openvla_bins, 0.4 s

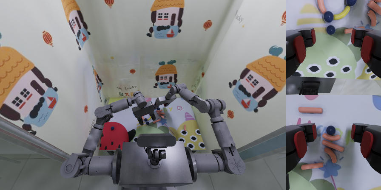R 192 128 1317, -9 37 92, 96 -21 18, 106. L 49 260 1190, 20 58 79, 94 -33 0, 106. Camera 1162, 0 -65 -76

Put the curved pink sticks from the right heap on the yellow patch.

131 155 146 113 145 144 255 128 128 128 128 128 128 254
